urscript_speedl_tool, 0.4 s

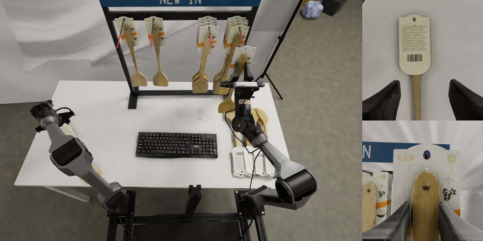R 231 536 561, 2 -39 92, 100 -1 -2, 27. L -584 837 471, -25 94 24, 80 6 60, 52. Camera 1016, 0 86 51, 100 0 0

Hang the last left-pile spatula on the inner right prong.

speedl(in_tool([-0.005, -0.002, 0.008, 0.00, 0.00, -0.01]), a=5) # right
rq_move(255) # right
speedl(in_tool([-0.085, -0.020, 0.097, 0.07, -0.10, -0.03]), a=5) # left
rq_move(142) # left
